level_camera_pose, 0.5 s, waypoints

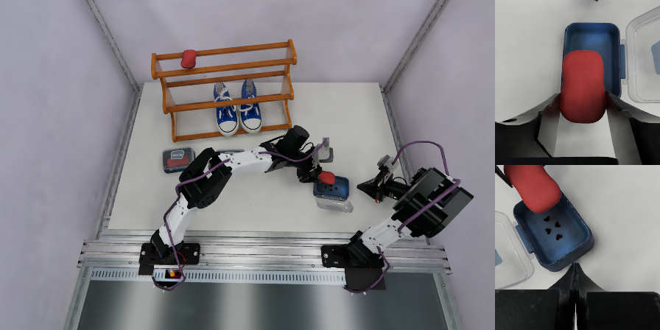R 389 895 387, -72 41 56, 67 16 73, 0. L 243 880 428, 88 47 -11, -11 -3 -99, 51. Camera 960, -1 88 47, 100 1 0
R597724347428541556567516573000 L561720357588547489489497401051

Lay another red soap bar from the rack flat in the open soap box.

L566719354588544484483498402028
